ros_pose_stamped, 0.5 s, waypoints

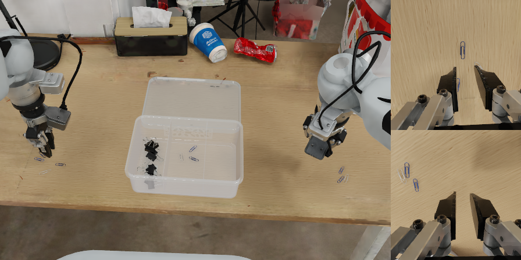R 648 -298 82, 28 -9 -96, 48 87 5, 19. L 627 355 57, 0 0 -100, -100 3 0, 20. Camera 8 -15 865, 66 1 -75, 4 -100 1
right_pose: {position: {x: 0.6483, y: -0.2982, z: 0.0821}, orientation: {x: 0.252, y: 0.956, z: -0.011, w: 0.148}}
right_gripper: {position: 0.0186}
left_pose: {position: {x: 0.6273, y: 0.3550, z: 0.0573}, orientation: {x: -0.697, y: 0.717, z: -0.001, w: 0.000}}
left_gripper: {position: 0.0200}

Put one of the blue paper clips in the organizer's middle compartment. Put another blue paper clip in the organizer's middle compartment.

right_pose: {position: {x: 0.6489, y: -0.3851, z: 0.0569}, orientation: {x: 0.270, y: 0.954, z: -0.038, w: 0.126}}
right_gripper: {position: 0.0187}
left_pose: {position: {x: 0.6272, y: 0.3550, z: 0.0571}, orientation: {x: -0.696, y: 0.718, z: -0.001, w: 0.001}}
left_gripper: {position: 0.0194}
